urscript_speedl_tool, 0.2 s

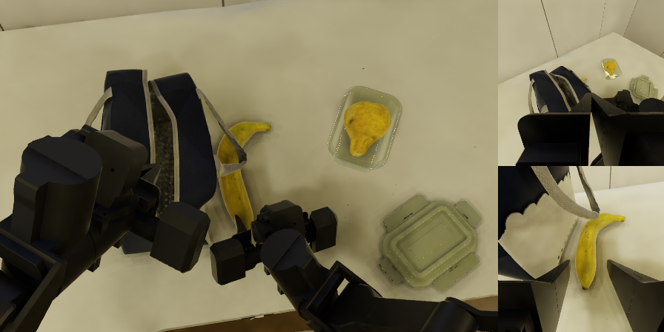R 7 865 313, -42 48 77, 91 19 37, 46. L -103 593 263, 37 60 71, 89 0 -46, 0. Camera 923, 0 91 42, 100 0 0

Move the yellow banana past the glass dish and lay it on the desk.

speedl(in_tool([-0.052, -0.006, 0.100, 0.08, -0.02, -0.05]), a=5) # right
rq_move(112) # right
speedl(in_tool([0.000, 0.000, 0.000, 0.00, 0.00, 0.00]), a=5) # left
rq_move(255) # left
